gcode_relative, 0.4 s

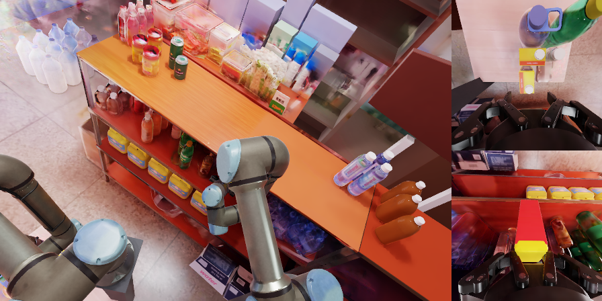R 490 -56 593, 66 -27 -70, 39 92 1, 53. L 69 654 283, 15 -8 -99, 46 89 0, 87. Camera -169 152 1730, 59 -12 -79, 15 -95 26

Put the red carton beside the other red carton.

T1 G91 G1 X-0.8 Y0.5 Z0.2 A0.0 B0.0 C0.0 S12.9
T2 G91 G1 X0.0 Y0.0 Z0.0 A0.0 B0.0 C0.0 S87.4
